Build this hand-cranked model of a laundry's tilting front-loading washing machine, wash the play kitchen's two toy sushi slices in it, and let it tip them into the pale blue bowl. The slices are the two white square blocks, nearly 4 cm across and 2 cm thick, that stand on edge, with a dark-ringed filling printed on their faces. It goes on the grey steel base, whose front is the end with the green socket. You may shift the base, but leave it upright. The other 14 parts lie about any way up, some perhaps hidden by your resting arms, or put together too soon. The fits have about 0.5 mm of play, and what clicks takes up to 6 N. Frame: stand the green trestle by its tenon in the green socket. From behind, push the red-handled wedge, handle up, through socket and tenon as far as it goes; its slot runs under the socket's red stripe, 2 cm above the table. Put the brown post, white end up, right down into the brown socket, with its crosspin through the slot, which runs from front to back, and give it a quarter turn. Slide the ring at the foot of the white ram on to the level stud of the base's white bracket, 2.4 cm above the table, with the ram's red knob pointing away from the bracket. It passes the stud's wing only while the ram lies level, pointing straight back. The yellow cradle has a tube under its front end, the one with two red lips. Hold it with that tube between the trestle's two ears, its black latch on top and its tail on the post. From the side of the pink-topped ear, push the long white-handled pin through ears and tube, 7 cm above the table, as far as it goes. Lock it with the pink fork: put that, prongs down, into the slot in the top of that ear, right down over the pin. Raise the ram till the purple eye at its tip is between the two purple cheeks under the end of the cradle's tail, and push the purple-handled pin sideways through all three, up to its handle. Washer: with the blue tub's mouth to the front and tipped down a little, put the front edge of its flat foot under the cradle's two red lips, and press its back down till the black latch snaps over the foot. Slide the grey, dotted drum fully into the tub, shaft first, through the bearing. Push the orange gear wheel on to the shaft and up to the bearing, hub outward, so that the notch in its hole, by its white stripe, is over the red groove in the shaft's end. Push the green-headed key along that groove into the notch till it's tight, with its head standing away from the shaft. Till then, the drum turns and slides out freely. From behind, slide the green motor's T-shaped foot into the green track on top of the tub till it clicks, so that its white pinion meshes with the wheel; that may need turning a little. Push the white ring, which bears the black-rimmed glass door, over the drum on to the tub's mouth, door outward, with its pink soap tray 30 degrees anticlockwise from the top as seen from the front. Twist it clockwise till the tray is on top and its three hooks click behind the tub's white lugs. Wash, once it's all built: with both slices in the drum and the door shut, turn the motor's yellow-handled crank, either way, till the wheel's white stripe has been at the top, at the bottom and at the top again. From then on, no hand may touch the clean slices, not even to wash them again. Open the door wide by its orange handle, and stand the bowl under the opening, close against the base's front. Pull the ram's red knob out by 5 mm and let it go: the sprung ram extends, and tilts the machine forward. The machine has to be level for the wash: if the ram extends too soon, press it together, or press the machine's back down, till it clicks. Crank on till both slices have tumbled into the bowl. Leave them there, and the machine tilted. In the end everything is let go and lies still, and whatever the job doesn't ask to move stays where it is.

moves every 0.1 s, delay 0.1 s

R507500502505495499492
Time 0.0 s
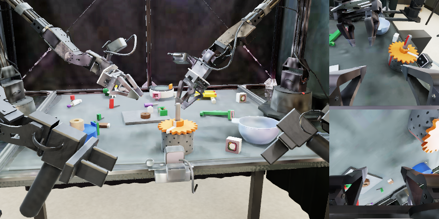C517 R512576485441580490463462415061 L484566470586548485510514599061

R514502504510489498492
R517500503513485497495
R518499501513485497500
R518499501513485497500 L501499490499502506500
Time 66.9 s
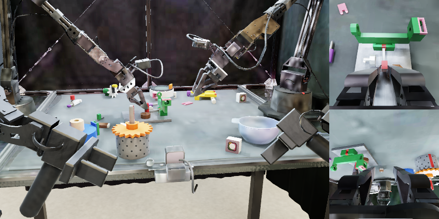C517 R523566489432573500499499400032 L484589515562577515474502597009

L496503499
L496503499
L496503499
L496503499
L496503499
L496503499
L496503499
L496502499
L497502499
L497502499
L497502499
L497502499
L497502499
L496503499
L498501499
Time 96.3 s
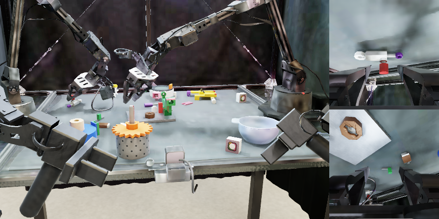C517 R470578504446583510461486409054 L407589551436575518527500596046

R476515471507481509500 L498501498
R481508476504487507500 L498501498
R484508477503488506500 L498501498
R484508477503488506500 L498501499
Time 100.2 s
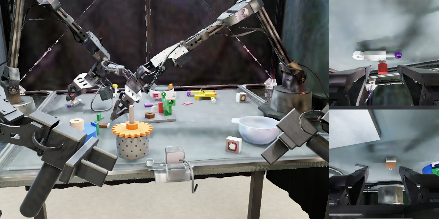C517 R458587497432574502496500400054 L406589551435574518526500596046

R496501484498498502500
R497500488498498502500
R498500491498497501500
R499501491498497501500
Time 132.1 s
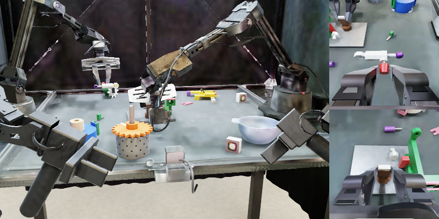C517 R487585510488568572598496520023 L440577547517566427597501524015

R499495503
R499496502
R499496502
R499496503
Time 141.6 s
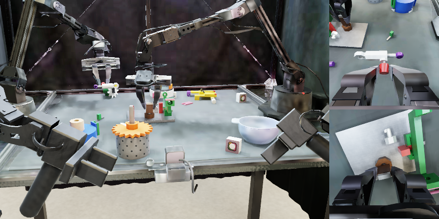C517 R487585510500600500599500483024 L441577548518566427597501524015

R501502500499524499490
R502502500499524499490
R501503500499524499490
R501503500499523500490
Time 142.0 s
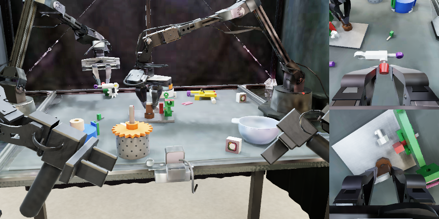C517 R487585510500600500589499455023 L441577548518566427597501524015

R500502500499523500478
R499503500499522500488
R499505496499521500500
R499505494499521500500
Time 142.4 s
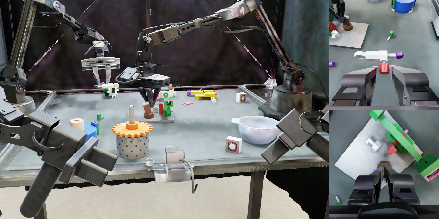C517 R488585512501600500572499431000 L441577548518566427597501524015

R498505495499521501500
R498505495499522501500
R498505495499521500500
R498505496499521500500
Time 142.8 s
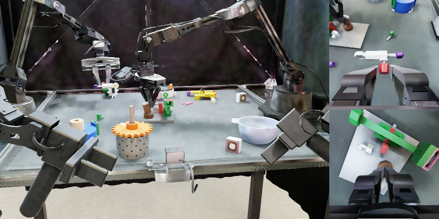C517 R488585512501600499547499412000 L441577548518566427597501524015

R498505496499521501500
R498505496500522501500
R498506497500522501500
R498506497500513501500
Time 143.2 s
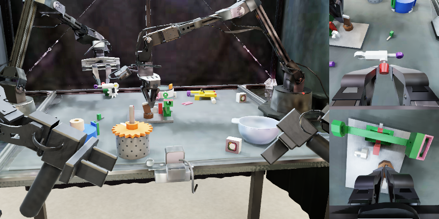C517 R488585511501600499524499403000 L441577548518566427597501524015

R498505498500505501500
R498505498
R498505498
R498505497
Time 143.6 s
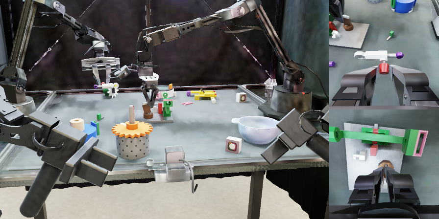C517 R488585511500600499516499401000 L441577548518566427597501524015

R499506498
R498505498
R498505498
R499506498
R498505498
R498505498
R498505498
R499506498
R500502499500500501514
R501499500500500501514
R501499499500500500511
R500501499
R501502499
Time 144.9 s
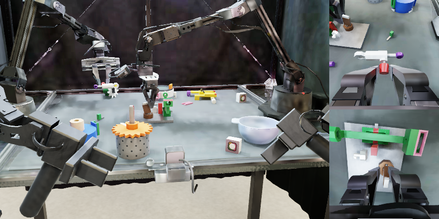C517 R488584512500600499516499401013 L441577548518566427597501524015

hold
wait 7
R500502501
hold
R500501501500501500531
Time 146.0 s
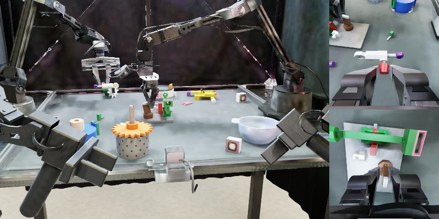C517 R488584511500600499516499401013 L441577548518566427597501524015

R500501501500501500531
R501501501500500500518
hold
hold
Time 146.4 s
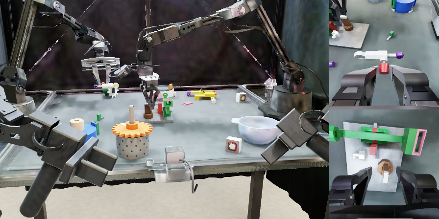C517 R487584511499600499516499401044 L441577548518566427597501524015

R501501501
R502501501
R502502501
R501501501
R502501501
R502501501
R501501501
R501501501
R501501501
R501501501
R501501501
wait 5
R499502499500502499500
R497504499500505499500
R495506498500506500500
R494504498500507500500
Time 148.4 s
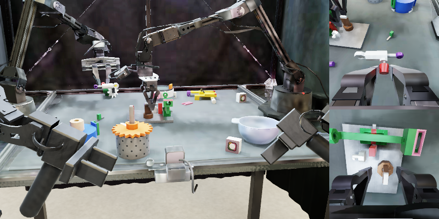C517 R488585511501600499512499401044 L441577548518566427597501524015

R493503498500506500500
R494502497500505500500
R496501497500503501500
R497500498
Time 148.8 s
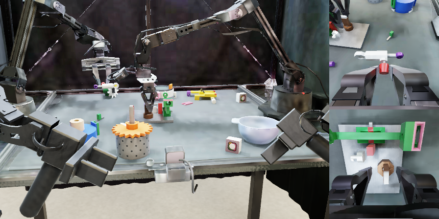C517 R487586511501600499507499400044 L441577548518566427597501524015

R497500498
R498500498
R498500498
R498499498
R498500498
R498499498
R498499498
R498500498
R498500498
R498500498
R498500498
R498500498
R498500498
R498500498
R498500498
R498500498
R498500498
R498500498
R498499498
R498500498
R498500498
R498499498
R498500498
R498500498
R498500498
R498499498
R498500498
R498500498501501500460
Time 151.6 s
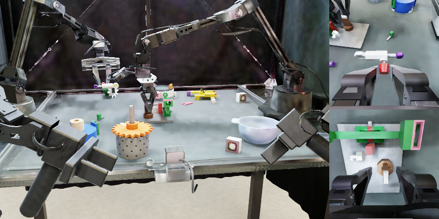C517 R486586511501600499506499400044 L441577548518566427597501524015

R498500498501501500460
R498500498500500500471
R497500499500500501491
R497500499500500501492
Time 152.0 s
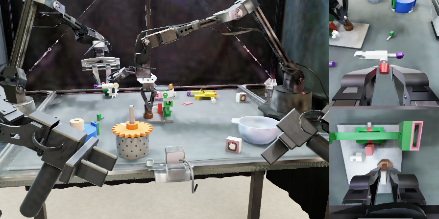C517 R487586511501600500506499400009 L441577548518566427597501524015

R497500499500500501492
R497500499500500501492
R497500499
R497500499
R497500499
R497500499
R497500499
R497500499
R498500499
R497500499
R498500499
R497500499
R498500499
R498500499
R498500499
R497500499
R498500499
R498500499
R498502499
R499505499500499500492
R498503499500493500492
R498502499500487501492
R496501499500484501492
R496501499500483501492
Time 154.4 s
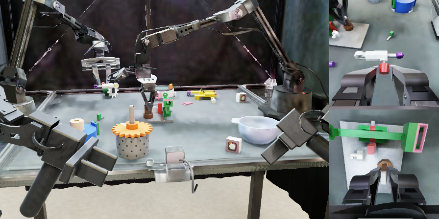C517 R487586511501600500516499401009 L441577548518566427597501524015

R497502498500483501492
R498503498500483500492
R497502498500483501492
R497501498500483501492
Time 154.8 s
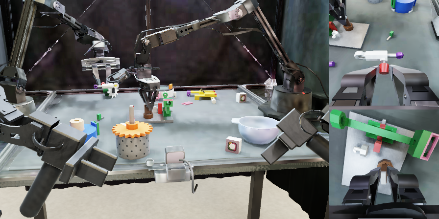C517 R486586511501600500536499407009 L441577548518566427597501524015

R497502498500489501492
R498502497500495500492
R498502497
R498502497
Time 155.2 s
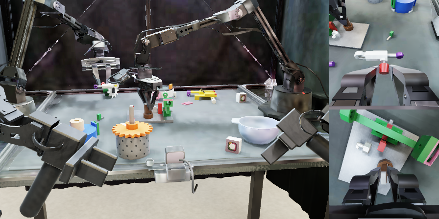C517 R486586511501600500546499411009 L441577548518566427597501524015

R499503497
R499503497
R498502497
R498502497
R498502497
R498502497
R499503497
R498502498
R499503498
R498502497
R498502497
R498502498
R500503499500492500492
R500504500500485499492
R500504500500481500492
R499502500500480500492
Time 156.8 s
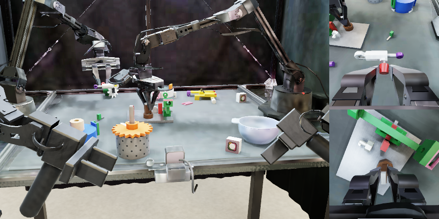C517 R486586511501600500557499418009 L441577548518566427597501524015

R499501499500480500492
R497500499501480501492
R498501499501480501492
R498502500500480500492
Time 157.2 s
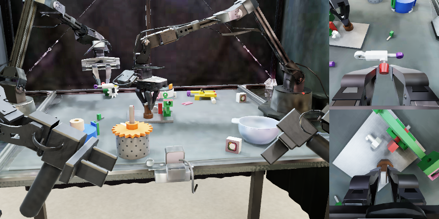C517 R486586511501600500576499435009 L441577548518566427597501524015

R499502499500480500492
R499502499500480500492
R499502499500480500492
R499502499500480500492
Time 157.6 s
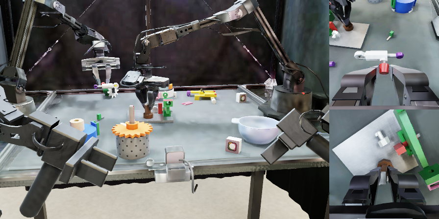C517 R485586511501600500592500460009 L441577548518566427597501524015

R500502499500480500492
R500502498500480500492
R500501498500480500492
R500501499500480500492
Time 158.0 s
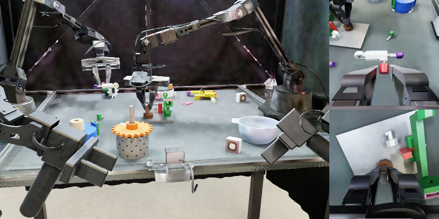C517 R485586511500600500598500482009 L441577548518566427597501524015

R500501499500480500492
R501502498500480499492
R501502498500487499492
R502502498500495499492
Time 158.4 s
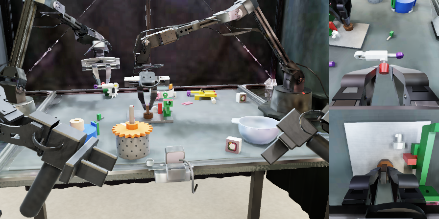C517 R485586510500600500600500507009 L441577548518566427597501524015

R502502499
R502502499
R502502499
R502502499
R502502499
R502502499
R502502499
R502502499
R502502499
R501502499
R501502499
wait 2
R501501499500500500514
R501502499500500500514
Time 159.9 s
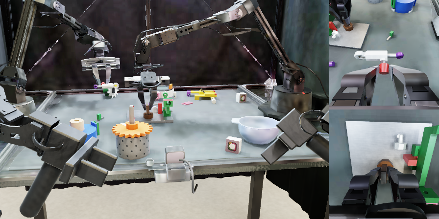C517 R485586510501600500600499509010 L441577548518566427597501524015

R501501499500500500511
R499497502
R499496505
R499496505
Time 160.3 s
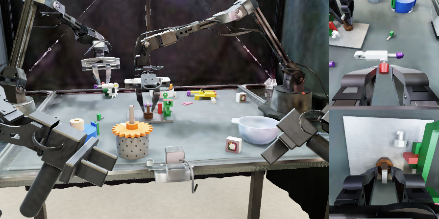C517 R486588509501600500599499510022 L441577548518566427597501524015

R499496505
R499496505
R499496505
R499496505
R499496505
R499496504
R499496503
R499496503
R499497503
R499496503
R499496503
R499497503
R499497502
R499497501
R499497501
R499497501
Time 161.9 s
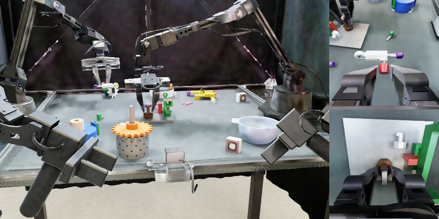C517 R485588510501600500600499510022 L441577548518566427597501524015

R499498501
R499498500
R499498500
R499498500
R499498500
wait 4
R500487500500500500521 L510503497500502500490
R500475500500500500521 L521506495500503500490
R504464504501500500511 L532509492501504499490
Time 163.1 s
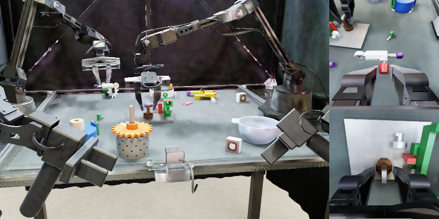C517 R486585510501600500600499510036 L442577547517566427597501523015

R509460508 L538510490500505499490
R509468508502500500500 L531508492500504500490
R516478515504501500500 L528507493500503500490
R524486520506501499500 L527507495500503499490
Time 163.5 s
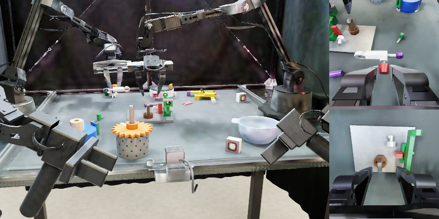C517 R488573512501600502600499509042 L453579544513566426598500518015

R530490523506501498500 L527508495
R532493526506501498500 L527508494500503500490
R533496526506501498500 L526507494501503500490
R533497526506502498500 L525507495501503500490
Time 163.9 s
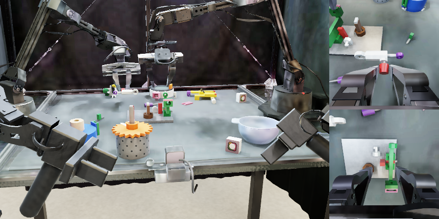C517 R498567520501600508600498507042 L461582542511567426599500515015

R534500526506501498500 L524506495500503499490
R535503526506501498500 L523505495
R533504525506501498500 L521505495500502500490
R533508526506501498500 L521505495
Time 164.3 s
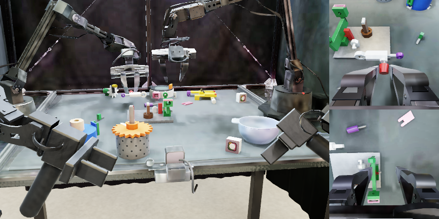C517 R510565530501599515600498504042 L470584540509567426599500511015

R534511526506501498500 L521505496500502499490
R529511522505501498500 L518504496500502499490
R530514522504501498500 L514507496
R532517523505501497500 L512510494500502500490
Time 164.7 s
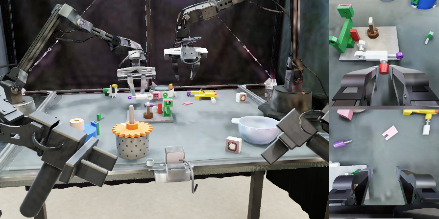C517 R520566537501598520600499502042 L475585539507567426600499509015

R526517520504500497500 L510509495
R524518518503501497500 L506510495
R525519517503501498500 L503512495
R526520518503501498500 L502512495
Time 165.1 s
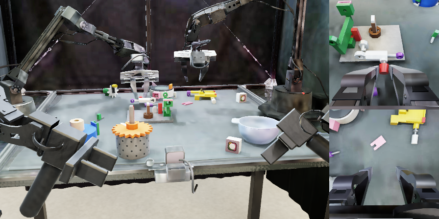C517 R528569544501597525600499500042 L477588537506567426600499508015

R525522517503501497500 L501512494
R523522517503502497500 L500510495
R522522516503502498500 L500508496
R523522515502502498500 L501505497
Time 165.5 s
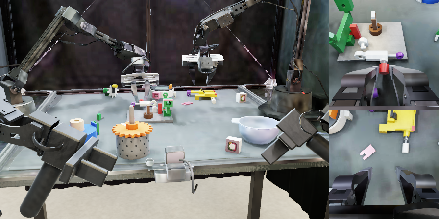C517 R536573550500596528600500498042 L478591536507568427600499508015

R523522515502502498500 L501503498
R522522514502502497500 L501503497
R522522513502502497500 L501502498
R516518508501501497500 L501501498
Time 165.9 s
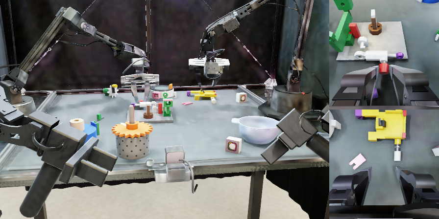C517 R542577555500595531600502495042 L478592536506567426600500508015

R514517507500501497500 L501501498
R514517507500501497500 L501502499
R513515506501501497500 L501502498
R511515505501501497500 L501502498
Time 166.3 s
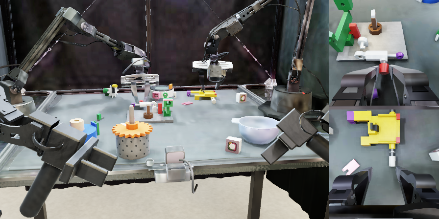C517 R545580558499595532600503493042 L478592536506567426600500508015

R511515504500500496500
R511514504500500496500
R509513502500500496500
R509513501500500496500
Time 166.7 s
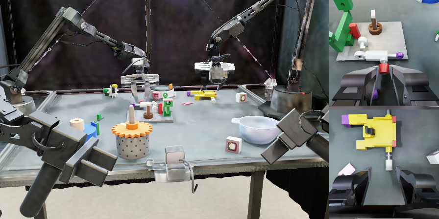C517 R547581560500594533600503493042 L478592536506567426600500508015

R509514502499501497500
R509513502499501496500
R508512502499500497500
R508513500499500496500
